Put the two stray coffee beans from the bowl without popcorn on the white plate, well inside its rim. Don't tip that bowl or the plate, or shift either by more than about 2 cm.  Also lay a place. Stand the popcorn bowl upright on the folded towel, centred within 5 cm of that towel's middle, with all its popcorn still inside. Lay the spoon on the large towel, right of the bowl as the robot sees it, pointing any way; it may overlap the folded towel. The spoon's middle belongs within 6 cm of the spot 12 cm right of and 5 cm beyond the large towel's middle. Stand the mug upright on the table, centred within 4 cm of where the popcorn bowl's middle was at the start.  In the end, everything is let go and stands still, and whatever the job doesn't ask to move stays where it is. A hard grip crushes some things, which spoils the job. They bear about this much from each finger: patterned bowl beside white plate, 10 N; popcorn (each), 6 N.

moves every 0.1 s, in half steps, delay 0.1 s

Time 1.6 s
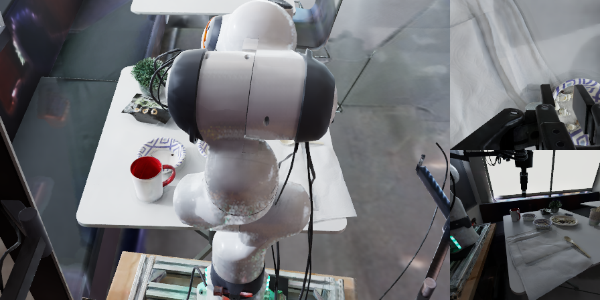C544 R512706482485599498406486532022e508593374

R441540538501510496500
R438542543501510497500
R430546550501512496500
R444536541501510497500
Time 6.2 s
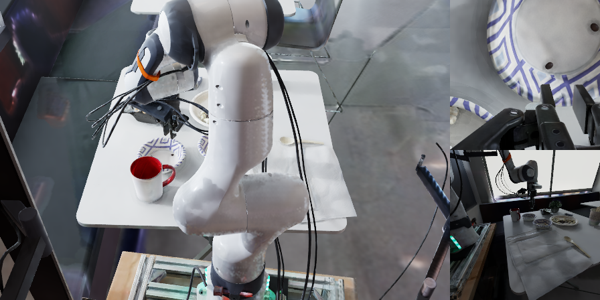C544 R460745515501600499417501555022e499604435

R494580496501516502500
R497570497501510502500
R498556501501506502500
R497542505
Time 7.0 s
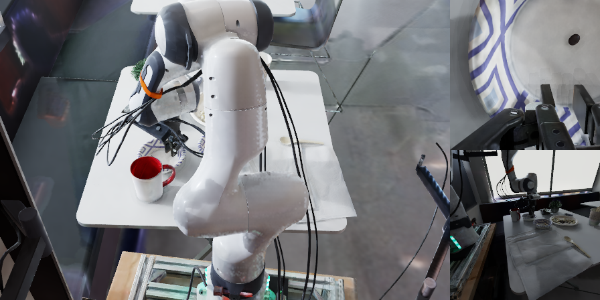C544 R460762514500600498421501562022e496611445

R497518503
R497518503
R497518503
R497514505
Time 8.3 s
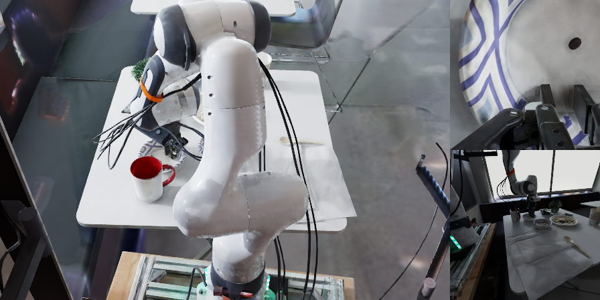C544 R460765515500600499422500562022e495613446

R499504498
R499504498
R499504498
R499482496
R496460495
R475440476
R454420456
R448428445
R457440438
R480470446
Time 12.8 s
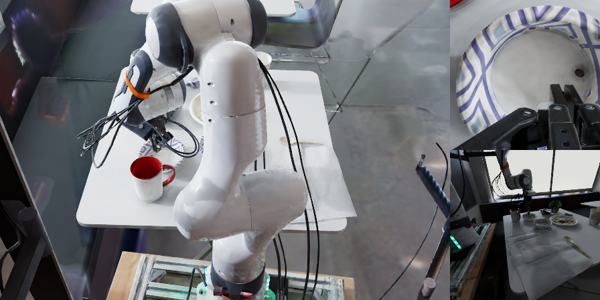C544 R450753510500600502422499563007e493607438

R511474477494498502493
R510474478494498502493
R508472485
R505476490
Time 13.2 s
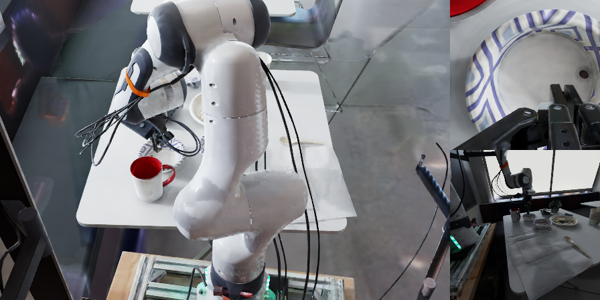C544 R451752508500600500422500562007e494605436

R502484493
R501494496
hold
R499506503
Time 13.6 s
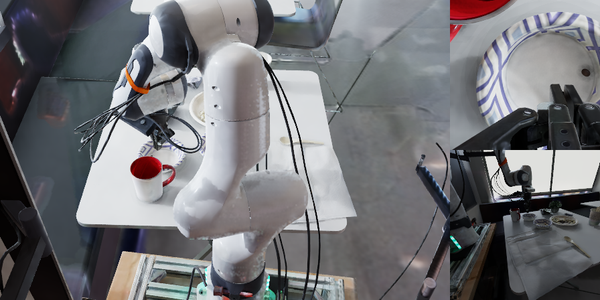C544 R451749507500600499422500562007e495603433

R499506504
R497506505
R497506505
R497506505
R497506505
R497506505
R497504505
R496502508
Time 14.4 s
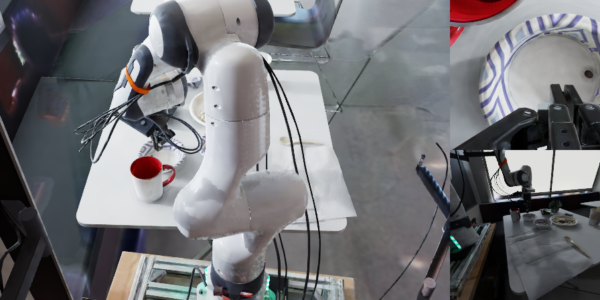C544 R452749506500600499422501562007e495604433

R496500508
R496500508
R497500505
hold
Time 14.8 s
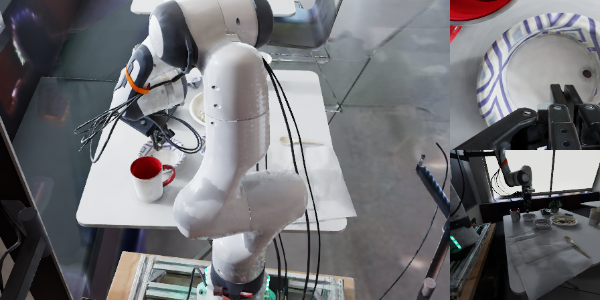C544 R451749507500600499422500562007e495604434

hold
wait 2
R511498522502490499493
R522494541502482499493
R536492566500472500493
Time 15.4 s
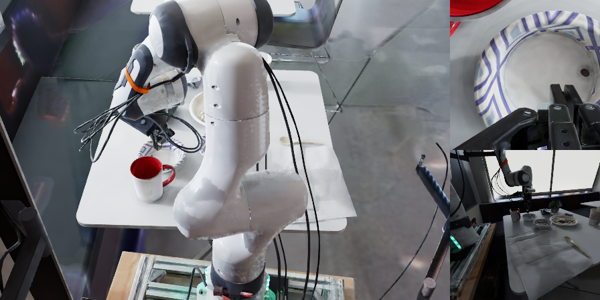C544 R452749509499600500420500559007e495604435

R547492579499468498493
R550494582497466497493
R550498582497464497493
R548502583497462497493
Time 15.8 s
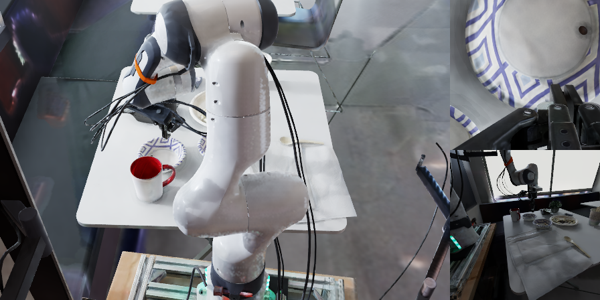C544 R459747521498600501411498546007e498607439

R548504583497462497493
R546504584496462495493
R546504584496460495493
R545504586496460495493
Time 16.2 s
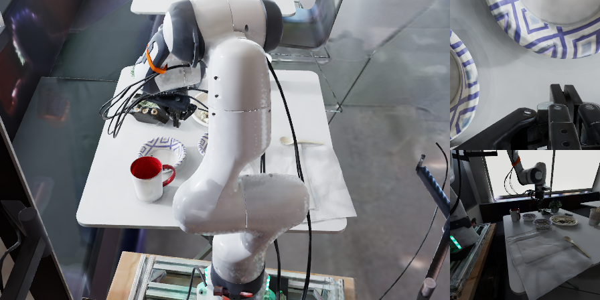C544 R465747532498600502405498531007e500610444

R545506586496460495493
R545506586497460497493
R545506586495460497493
R546506588495460497493
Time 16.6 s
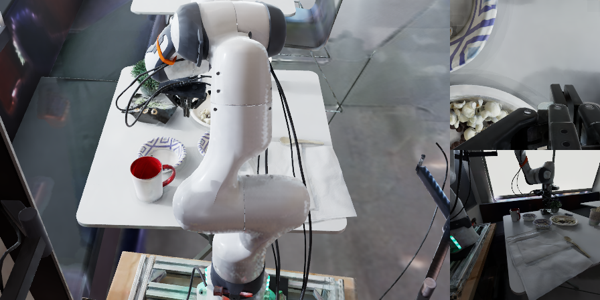C544 R472748545498600501401498512007e503616451

R546504590497460497493
R544504591497462497493
R544506591497460497493
R544508591497460497493
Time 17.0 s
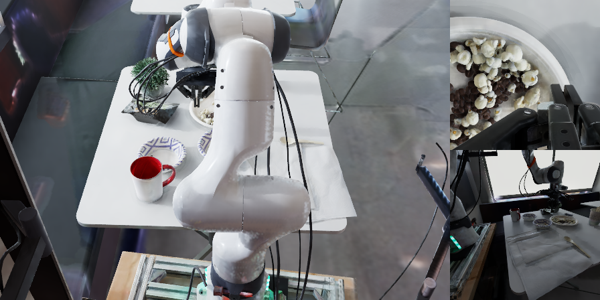C544 R480748558498600501400498493007e506623457

R541510586497462497493
R539524580497466497493
R534534573497470497493
R524532555497478497493
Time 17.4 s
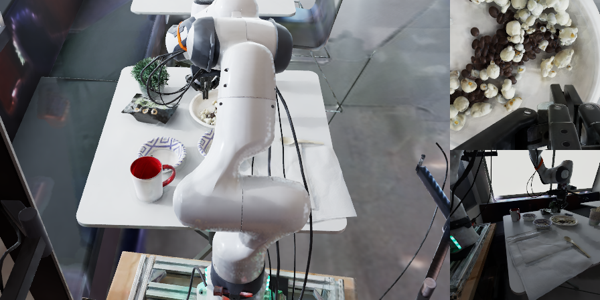C544 R487750571498600501404499473007e509633464

R514540535497486497493
R506540519497492497493
R503538510499496496493
R504532505
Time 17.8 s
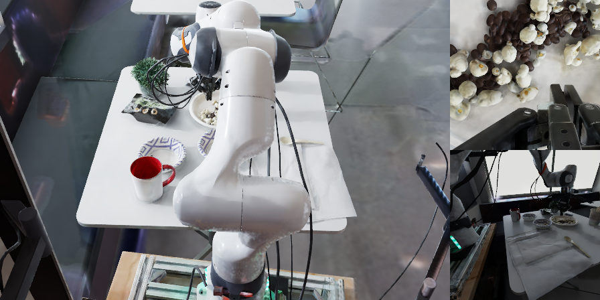C544 R488757574498600500405498469007e509641467

R502524506
R502514508
R501512510
R501512510
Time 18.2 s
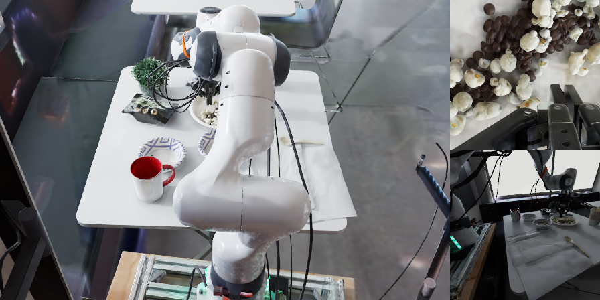C544 R488760574498600499405498469007e509644468

R501514510
R501518508
R501516510
R501510510503498495493
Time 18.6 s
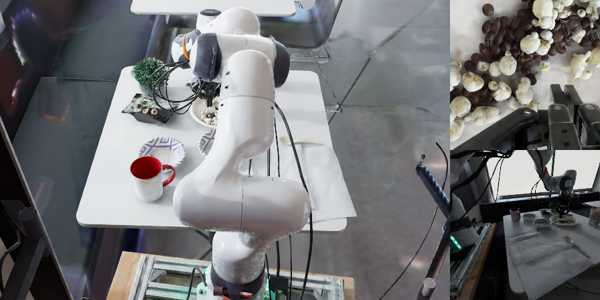C544 R489762574498600498405497469007e509645469

R501504510503498495493
R501500510503498495493
R501498508503498495493
R501498508503498495493
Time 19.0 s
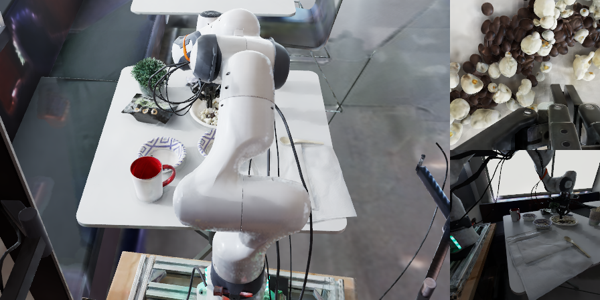C544 R489764574498600499405497469007e509646469

R500498506
hold
hold
hold
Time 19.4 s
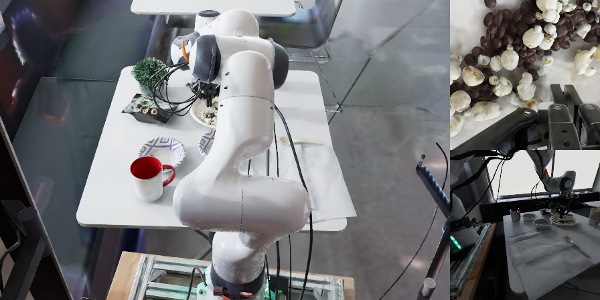C544 R488763575499600499406499467007e509646469

hold
hold
hold
R502500499500500500516
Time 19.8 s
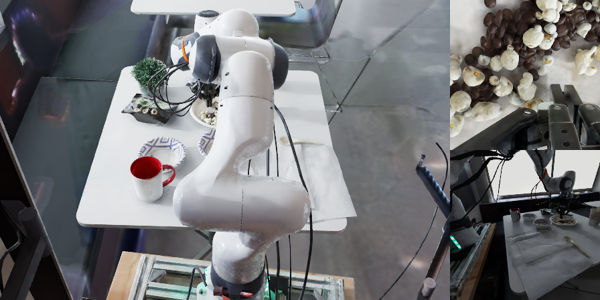C544 R488763575500600500405499468007e509646469

R502500499500500500516
R502500499500500500516
R502500499500500500507
hold
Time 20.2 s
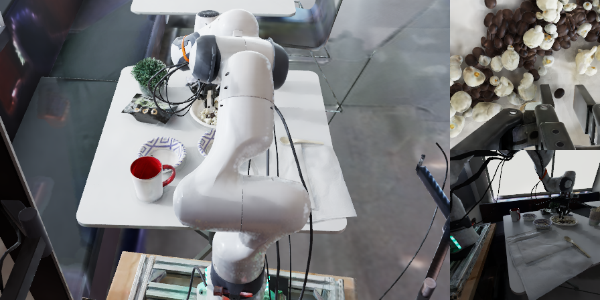C544 R489763575500600500405500468023e509646469

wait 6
R497474497
R496450495
R476424466500490500500
R457404434498480501500
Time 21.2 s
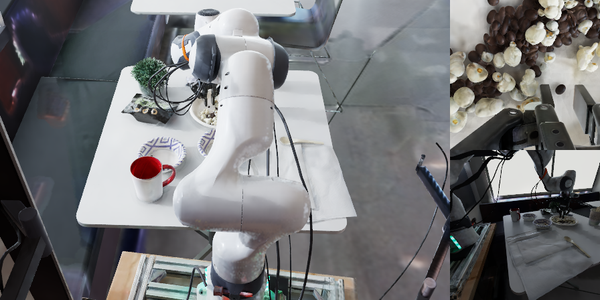C544 R488760576500600501405500468023e508643468

R443420403496472499500
R442442387496470499500
R446464381497470497500
R466482402497476499500
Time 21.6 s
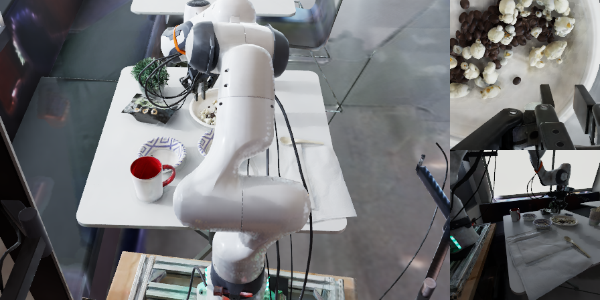C544 R480751568499600500409499458023e507634464

R468486403499474498500
R466486404500472500500
R459482400500470500500
R466480414500476500500
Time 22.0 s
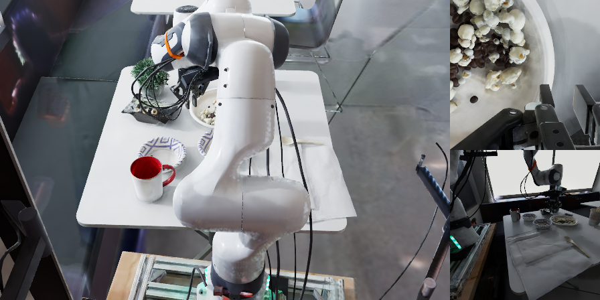C544 R472751556499600499415499447023e506626459

R465478413502476499500
R462478411502474499500
R457480402502470499500
R466482416501476497500
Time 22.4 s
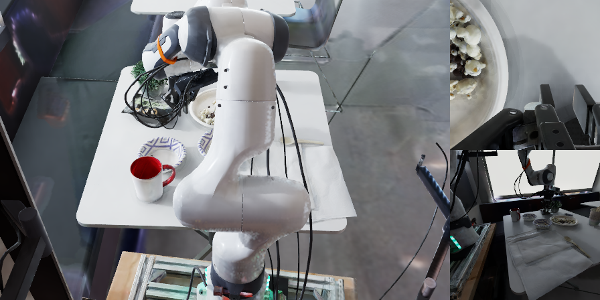C544 R465750545499600499421499438023e505620455

R466480416501474497500
R464480415502474499500
R457480407502470499500
R467480420502476499500
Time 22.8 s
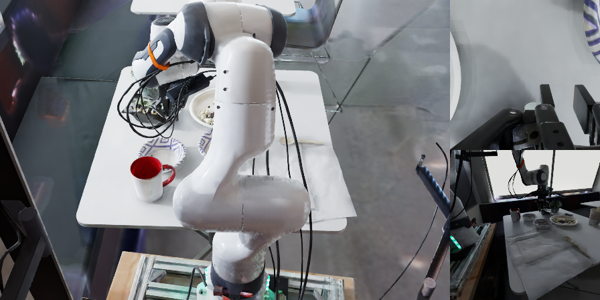C544 R459750537499600499427499431023e503616451

R467480418502476499500
R470480421504474499500
R470480421504474499500
R472480427502476499500
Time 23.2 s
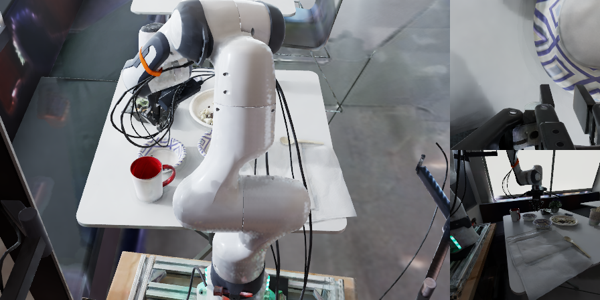C544 R452749526499600499436499423023e501612447

R481482443502482499500
R487482454502484499500
R491484461504486499500
R492486463504486499500
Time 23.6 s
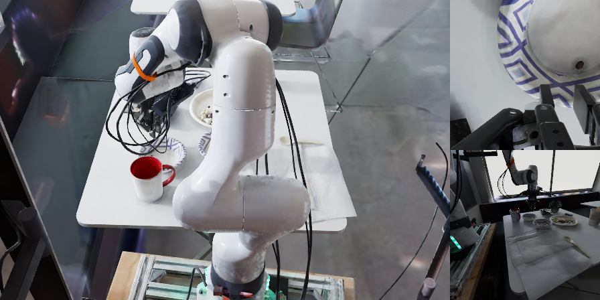C544 R448748519500600498441499419023e500610444

R493486465502488499500
R493486466502488499500
R492486469502488499500
R493486471502490499500
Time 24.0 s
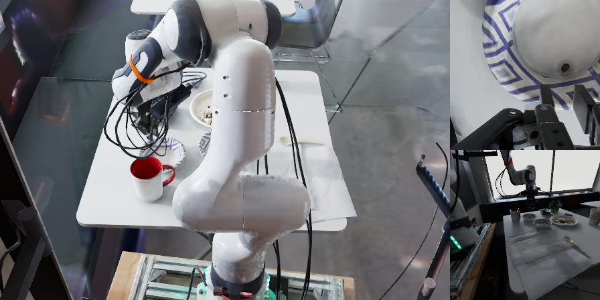C544 R447748516500600498444499417023e500609442

R493486471502490499500
R496486476504490499500
R499486479504492501500
R503488484504494501500
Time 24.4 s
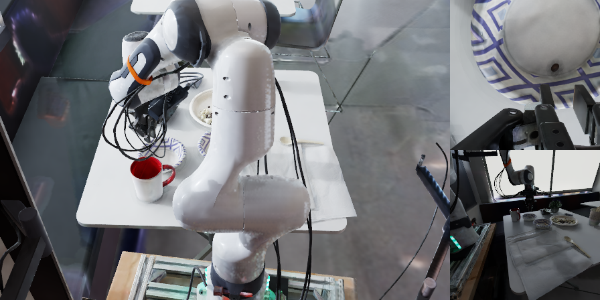C544 R445747514500600498446499416023e499608442

R506488485502494499500
R506488487
R504488488
R504488488
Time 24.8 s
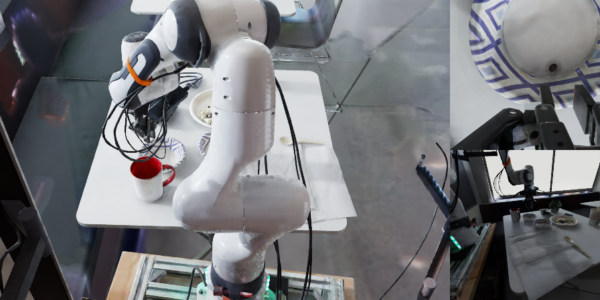C544 R445747514500600499447499415023e499608441

R503492491
R503494495
hold
hold
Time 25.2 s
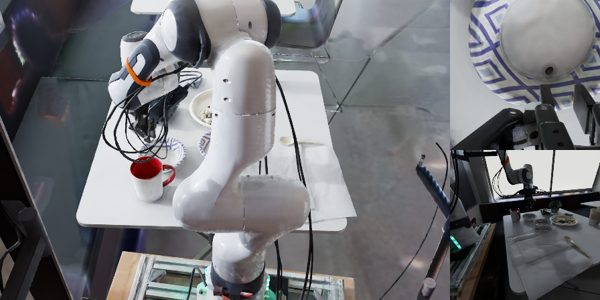C544 R446746512501600500448500414023e499606439

R499504503
R499504503
R496504501
R496504501
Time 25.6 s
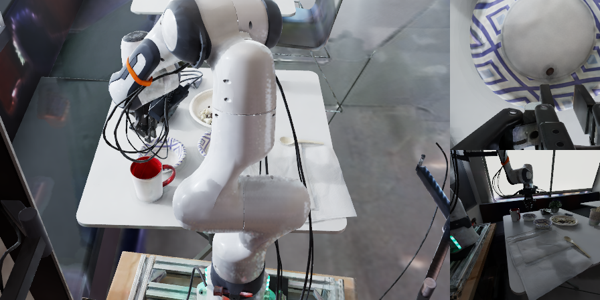C544 R446745512501600500448500415023e499606439

R496504501
R496504501
R496504501
R496504501
R496522501
R496540501
R499560503
R501572504
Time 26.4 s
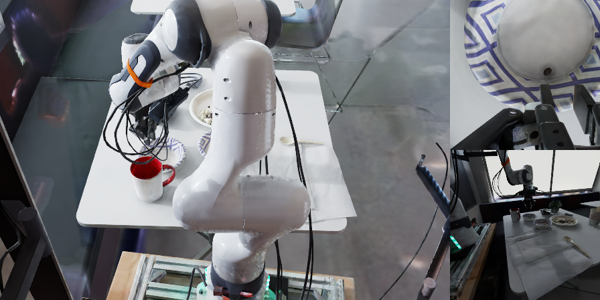C544 R445749512499600499448499414023e499608441

R504566507
R501558508
R499546509
R496538512505502496500
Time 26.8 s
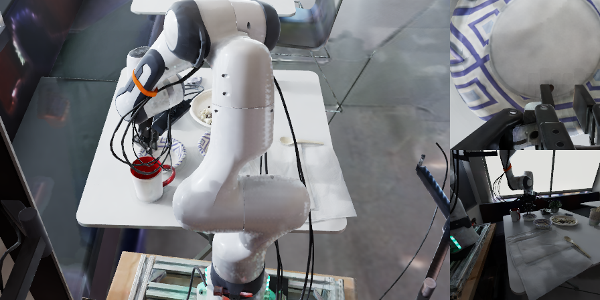C544 R446758511498600498449497414023e499612446

R496528514505502496500
R498524513504502494500
R501522515503502495500
R501518515503502495500
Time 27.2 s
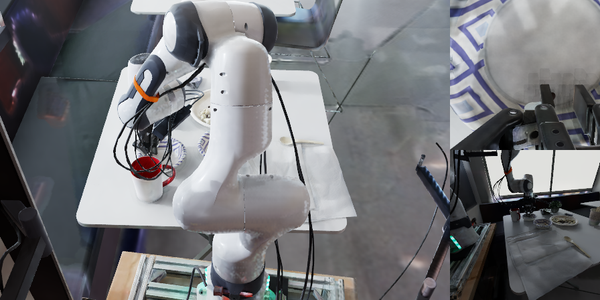C544 R446762511498600498449497414023e498614448

R499520515503502495500
R501522515504502494500
R500520513504502494500
R499514511504502494500
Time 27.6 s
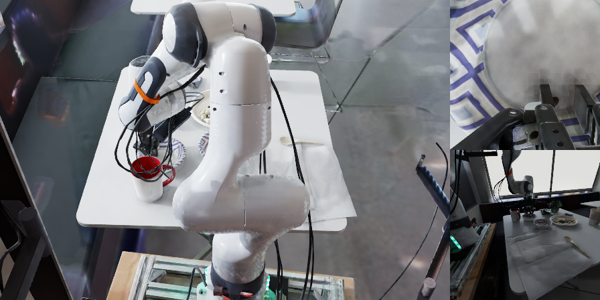C544 R446765511498600498449497414023e498616450

R499508511503502495500
R499508511503502495500
R499508511503502495500
R499508511503502495500
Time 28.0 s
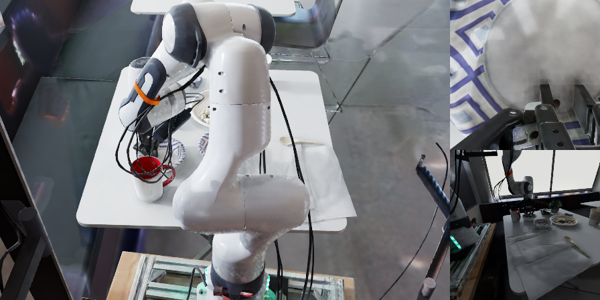C544 R446765511498600498448498414023e498616450

R499508511
R501508508
R501506504
R503506501
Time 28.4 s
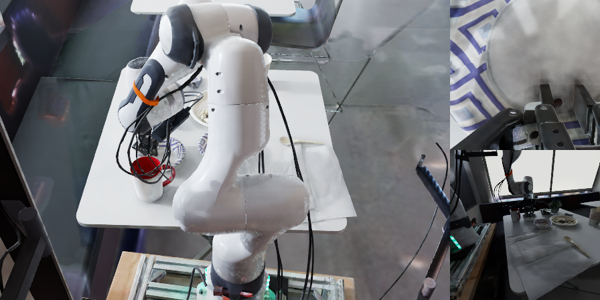C544 R445765512500600500448500415023e496616450

R502506499
R502506499
R502506499
R502506499
R502506499
R502506499
R502506499
R502506499
R502504499497500499476
R502502499497500499476
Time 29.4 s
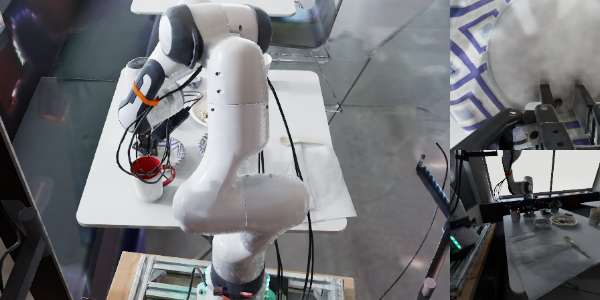C544 R445765513500600500448500415022e496616450

R504504499497500499479
R507504496497500499489
R507478496497500499492
R507452496497500499492
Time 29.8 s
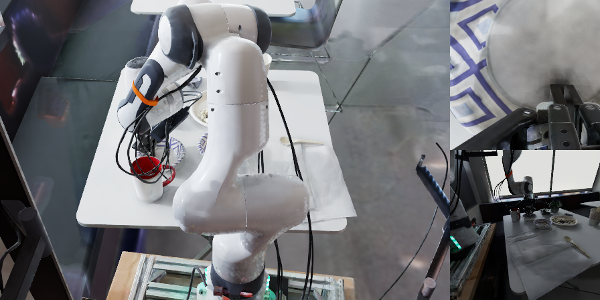C544 R445765513499600500448500415007e496616450

R509416495497500499492
R508382493
R511392488
R515416482
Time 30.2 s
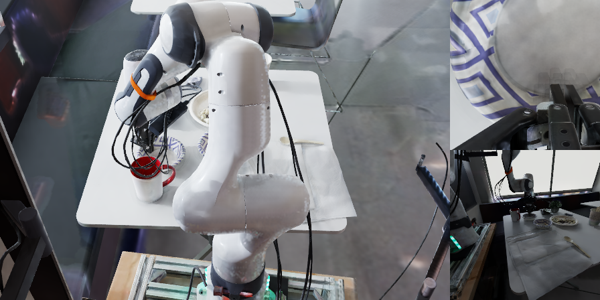C544 R444756515499600501447500415007e497614447

R515448476
R515470470
R515480470494496500492
R515480470496496499492
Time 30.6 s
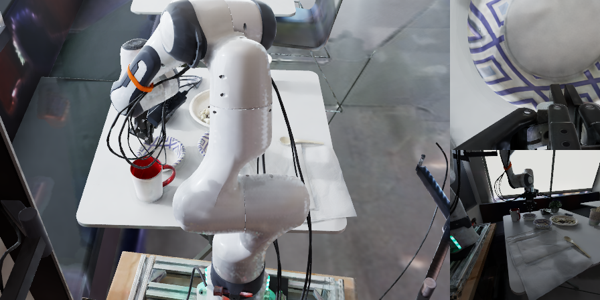C544 R444753515500600501447501415007e498610444

R513478477
R511480484
R506484492
R503492497
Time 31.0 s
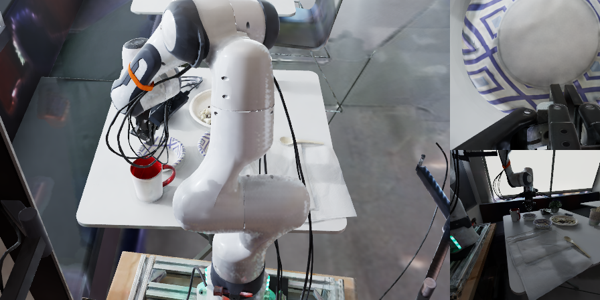C544 R445750513500600500448500415007e499609442

hold
R499504503
R497506503
R497506505
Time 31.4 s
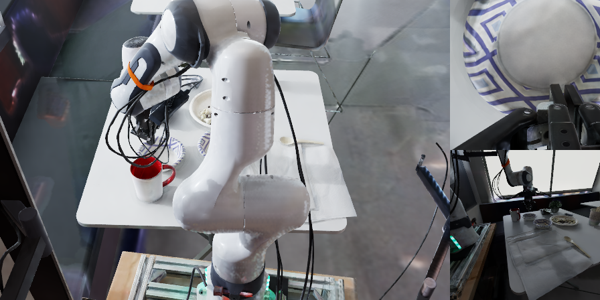C544 R446749512501600500448500414007e499608441

R496506506
R496506506
R496506506
R496504506
R496504506
R496504506
R496502506
R497502505
R497500505
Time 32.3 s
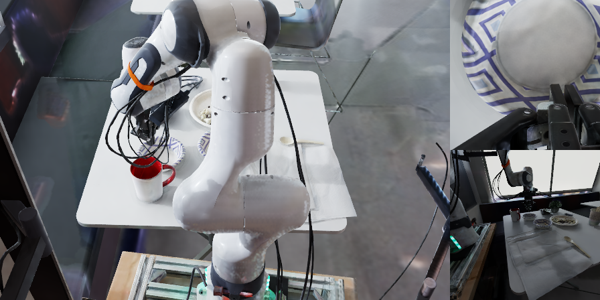C544 R446750512500600500448500414007e499608441

hold
hold
hold
hold
